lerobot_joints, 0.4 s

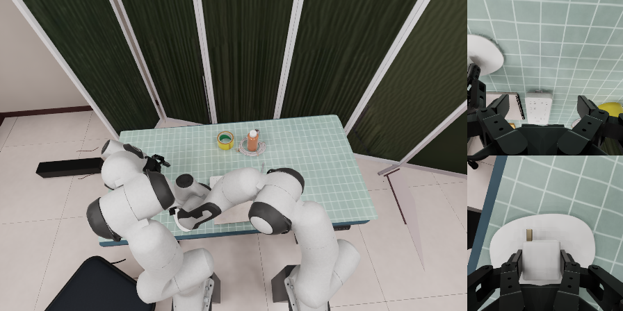R joints 38 34 21 -114 -5 153 -95, 309 309 50, -7 18 -98, 94 34 0, 44. L joints 22 13 7 -125 -37 116 -88, 480 388 157, 4 -57 -82, 100 9 -1, 85. Camera -98 39 1238, 53 2 -85, -1 -100 -3
{"right_j1.pos": 38.1, "right_j2.pos": 34.3, "right_j3.pos": 21.1, "right_j4.pos": -114.1, "right_j5.pos": -5.4, "right_j6.pos": 153.1, "right_j7.pos": -95.0, "right_grip.pos": 51, "left_j1.pos": 21.5, "left_j2.pos": 13.2, "left_j3.pos": 7.3, "left_j4.pos": -124.7, "left_j5.pos": -37.4, "left_j6.pos": 116.2, "left_j7.pos": -87.8, "left_grip.pos": 99}

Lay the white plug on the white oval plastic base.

{"right_j1.pos": 38.5, "right_j2.pos": 36.1, "right_j3.pos": 20.6, "right_j4.pos": -113.7, "right_j5.pos": -5.9, "right_j6.pos": 154.8, "right_j7.pos": -95.0, "right_grip.pos": 12, "left_j1.pos": 21.5, "left_j2.pos": 13.2, "left_j3.pos": 7.3, "left_j4.pos": -124.7, "left_j5.pos": -37.4, "left_j6.pos": 116.2, "left_j7.pos": -87.8, "left_grip.pos": 100}
